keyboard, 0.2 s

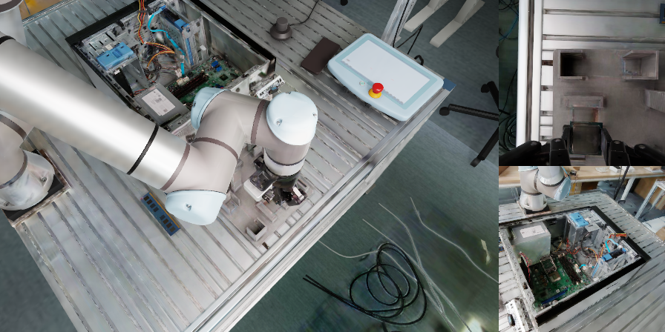R 63 694 287, -1 100 0, -68 0 73, 37. Camera 763, 0 89 46, 100 0 0

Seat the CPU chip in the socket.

> a2 r10 w16 x37
